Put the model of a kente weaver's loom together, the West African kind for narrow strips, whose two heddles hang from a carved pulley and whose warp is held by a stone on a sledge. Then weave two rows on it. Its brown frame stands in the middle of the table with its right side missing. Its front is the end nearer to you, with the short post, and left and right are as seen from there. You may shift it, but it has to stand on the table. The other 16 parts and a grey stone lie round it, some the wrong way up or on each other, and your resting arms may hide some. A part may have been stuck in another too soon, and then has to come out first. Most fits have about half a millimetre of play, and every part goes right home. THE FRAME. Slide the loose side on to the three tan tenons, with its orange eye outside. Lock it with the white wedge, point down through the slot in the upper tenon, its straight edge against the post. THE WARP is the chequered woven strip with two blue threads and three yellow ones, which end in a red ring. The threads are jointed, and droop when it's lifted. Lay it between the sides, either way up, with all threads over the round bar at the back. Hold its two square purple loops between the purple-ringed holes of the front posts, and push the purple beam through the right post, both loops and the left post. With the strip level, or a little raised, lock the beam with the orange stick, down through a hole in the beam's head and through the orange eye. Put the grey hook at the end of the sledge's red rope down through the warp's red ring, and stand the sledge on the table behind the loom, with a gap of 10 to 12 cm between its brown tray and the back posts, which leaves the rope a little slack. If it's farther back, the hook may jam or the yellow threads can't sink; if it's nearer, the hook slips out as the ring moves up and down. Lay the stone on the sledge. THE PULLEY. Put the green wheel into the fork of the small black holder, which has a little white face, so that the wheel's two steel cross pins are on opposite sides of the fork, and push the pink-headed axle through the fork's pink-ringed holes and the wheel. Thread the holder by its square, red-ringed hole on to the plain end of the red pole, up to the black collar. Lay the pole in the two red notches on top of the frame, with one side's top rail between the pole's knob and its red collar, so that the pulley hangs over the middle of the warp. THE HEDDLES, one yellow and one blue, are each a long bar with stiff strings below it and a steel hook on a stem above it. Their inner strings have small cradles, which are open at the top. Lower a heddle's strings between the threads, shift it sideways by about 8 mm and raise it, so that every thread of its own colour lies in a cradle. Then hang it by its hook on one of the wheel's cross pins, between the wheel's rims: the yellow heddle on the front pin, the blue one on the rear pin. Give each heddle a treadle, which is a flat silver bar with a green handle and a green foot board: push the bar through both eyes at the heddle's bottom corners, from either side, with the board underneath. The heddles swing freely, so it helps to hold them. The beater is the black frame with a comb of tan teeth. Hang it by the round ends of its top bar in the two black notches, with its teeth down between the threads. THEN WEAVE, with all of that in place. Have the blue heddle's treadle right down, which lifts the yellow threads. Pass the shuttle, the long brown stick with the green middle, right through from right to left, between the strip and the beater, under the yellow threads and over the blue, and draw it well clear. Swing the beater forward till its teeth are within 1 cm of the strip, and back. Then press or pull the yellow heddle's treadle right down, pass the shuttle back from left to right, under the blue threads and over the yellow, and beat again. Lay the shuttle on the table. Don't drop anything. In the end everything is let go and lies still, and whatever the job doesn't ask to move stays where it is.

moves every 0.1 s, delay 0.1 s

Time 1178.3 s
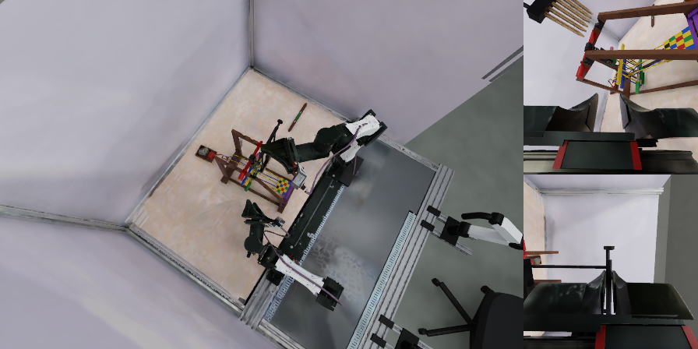C574 R500686322402501478499400501011 L492763296512506599550586489042

L497508501498499497500
L497508501498499497500
L497507501
L498505500
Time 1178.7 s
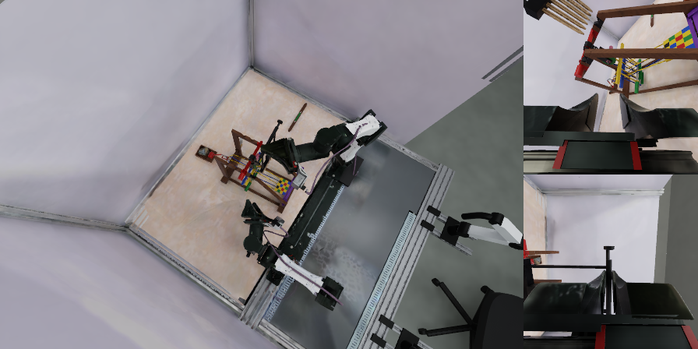C574 R500687322403501478499400501011 L491764296512506599552585488042

L499504500
L499503500
L499503500
L499503500
L499503500
L499503500
L500503500
L500503500
L500502500
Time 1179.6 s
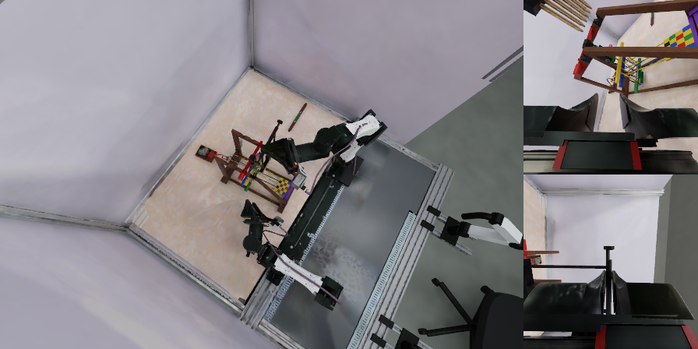C574 R500687322403501478499400500011 L491764296511507599552584488042

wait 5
R500508501
R500515501
R499520501
R499516501499501503490
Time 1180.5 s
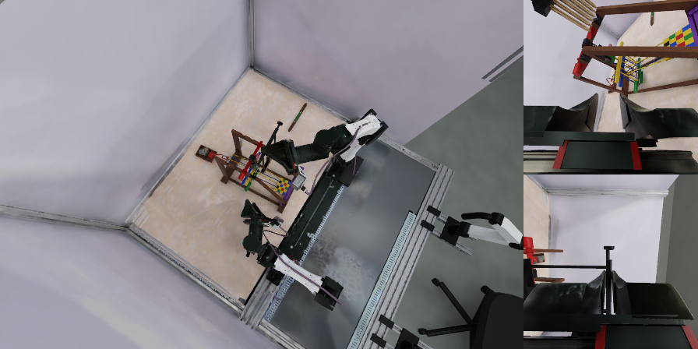C574 R500692322403505478495400498011 L490765296511507599553584488042

R498511501498501505490
R499510502497501506490
R499500502497501506490
R499499503497501507490
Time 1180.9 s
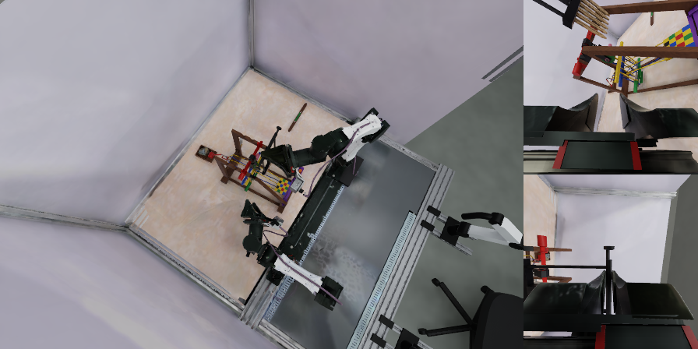C574 R500701322403507478494400497011 L490765296511507599553584488042

R499497502497501507490
R499501502497501506490
R499498501497501504490
R499496501497501504490
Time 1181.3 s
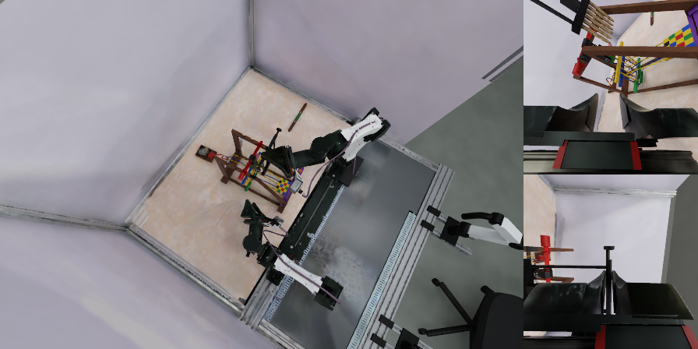C574 R500703322403505478496400497011 L490765296511507599553584488042

R499497502497501504490
R499501502498501504490
R499503502498501504490
R498502501498501504490
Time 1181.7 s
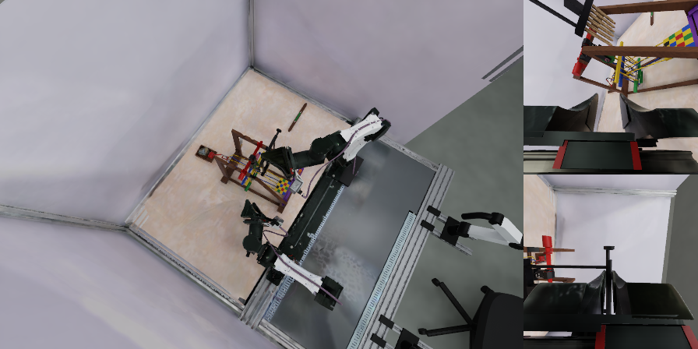C574 R500705322402504478496400498011 L490765296511507599553584488042

R499497501498501504490
R499493501497501504490
R500491502497501504490
R500491502498501504490
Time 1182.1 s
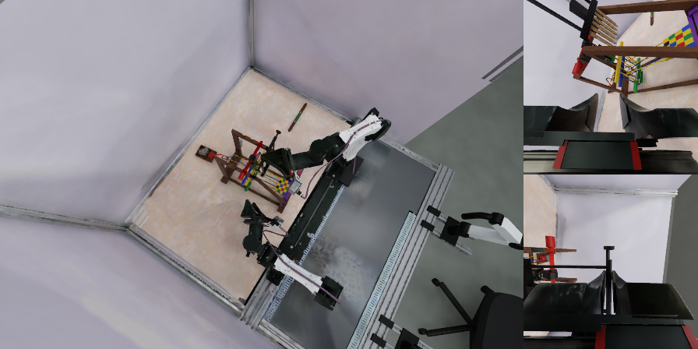C574 R500707322402504478497400498011 L490765296511507599553584488042

R500492502498501503490
R499493501498501503490
R499494501498501503490
R499494501498501503490
R499494501498501503490
R499495501498501503490
R499495501498501502490
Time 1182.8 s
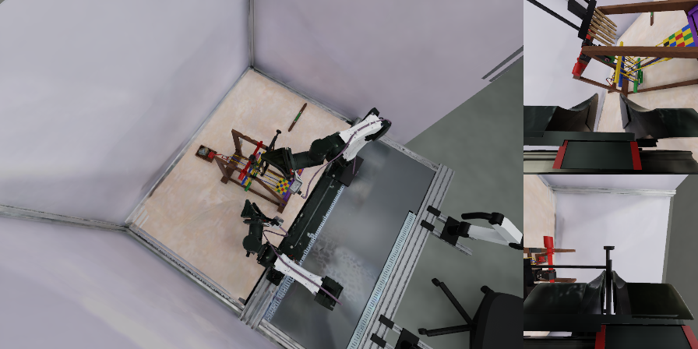C574 R500706322402502478498400498011 L491765296511507599553584488042

R499496501
R499496501
R499496501
R499496501
R499496501
R499496501
R499496501
R499496501
R499496500
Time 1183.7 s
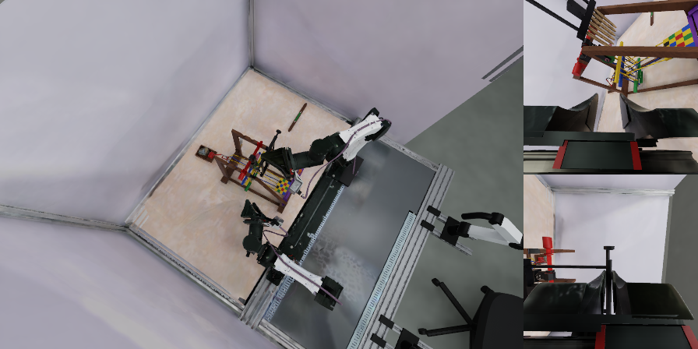C574 R500706322402502478499400499011 L491765296511507599553584488042

R499497500
R499498500
R499498500
hold
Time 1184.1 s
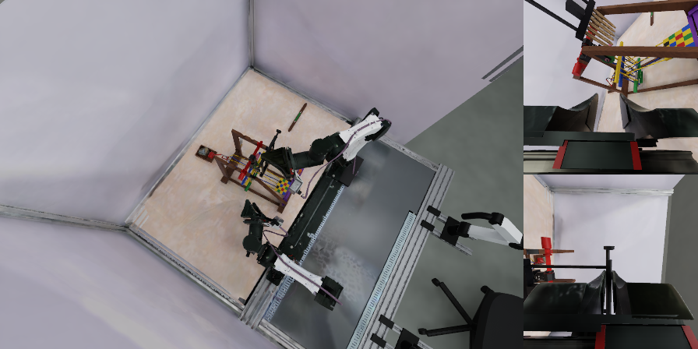C574 R500706322402501478499400499011 L491765296511507599553584488042

hold
hold
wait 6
R499502500
R499503500
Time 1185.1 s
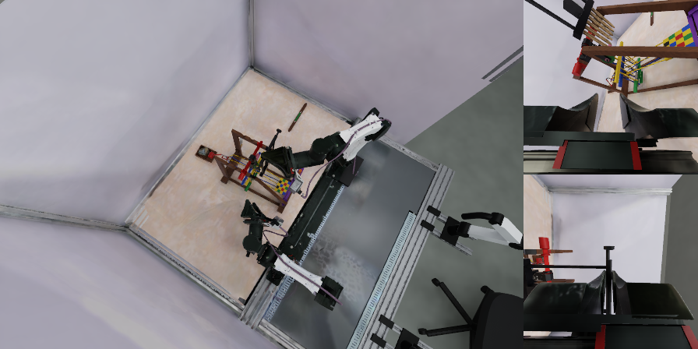C574 R500705322402500479500400500011 L491765296511507599553584488042

R499502499
R499502499
R499502500
R499502499
R499502499
R499502499
R499502499
R499502499
R499502499
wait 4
R500504500
R500508500
R500512501
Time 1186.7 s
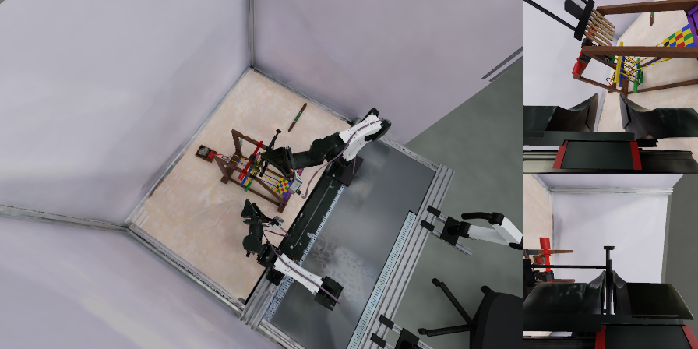C574 R499705322402500479500400500011 L491765296511507599553584488042

R500517501
R500521501
R502519502
R503515503
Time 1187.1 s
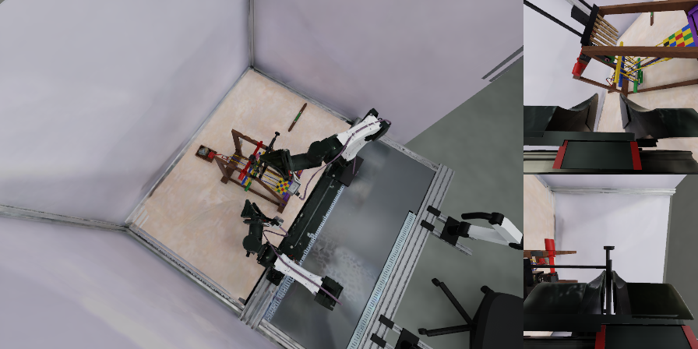C574 R498709322402501479499400499011 L491765296511507599553584488042

R504513504
R505510505
R506509506
R506509505
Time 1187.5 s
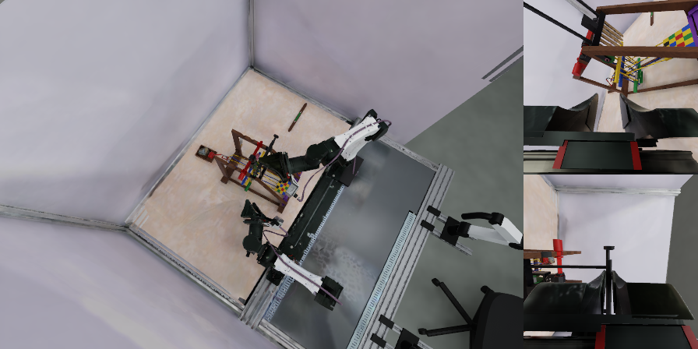C574 R498714321402502479498400499011 L491765296511507599553584488042

R506510505
R506510504
R506510504
R506507504
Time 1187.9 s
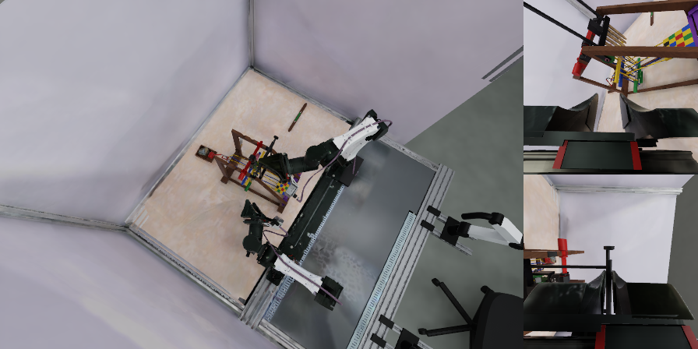C574 R498717322402502480498400499011 L491765296511507599553584488042

R506506505
R506506505
R506507504
R506505503
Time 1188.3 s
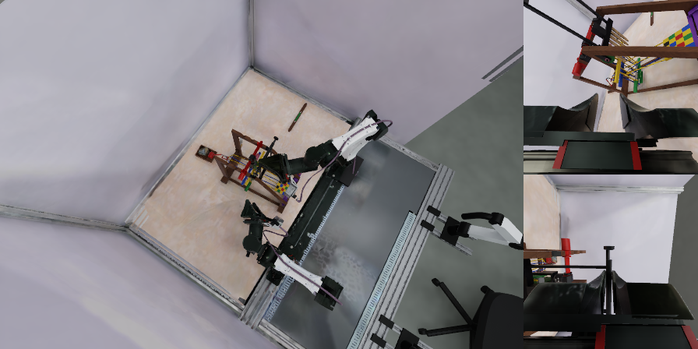C574 R498720322402502480499400499011 L491765296511507599553584488042

R506503503
R506501503
R506502503
R506502503
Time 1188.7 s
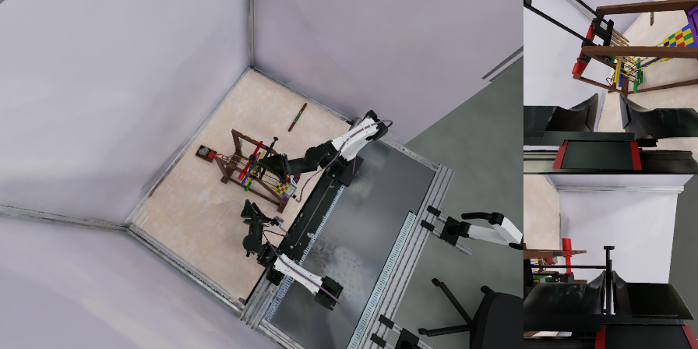C574 R498721322402501480499400500011 L491765296511507599553584488042

R506502503
R506502503
R506502503
R506502503
R506502503
R505502502
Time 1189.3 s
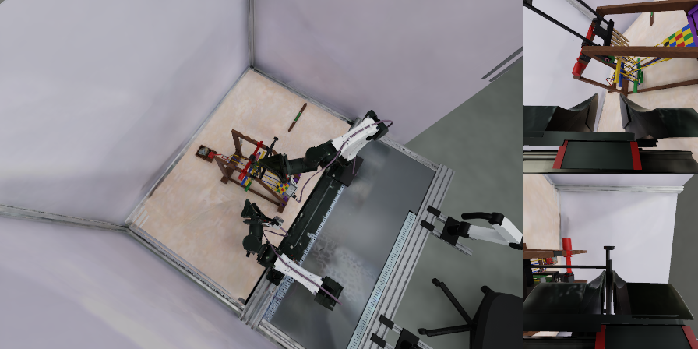C574 R498721323402501480499400500011 L491765296511507599553584488042

R503501501
hold
R500502498
R500502498
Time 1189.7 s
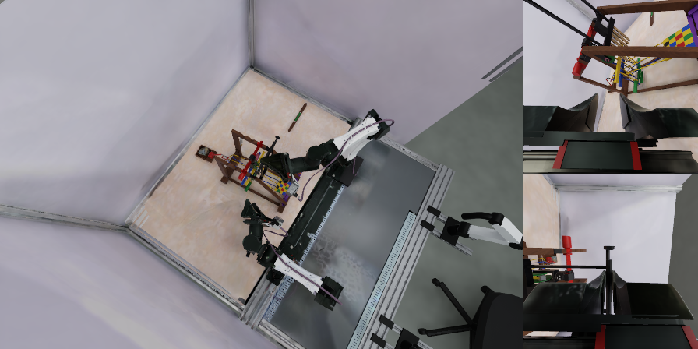C574 R499721323402500480500400500011 L491765296511507599553584488042

R500502498
R500502498
R500502498
R500502499
R500502499
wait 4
R497507501
R494513502
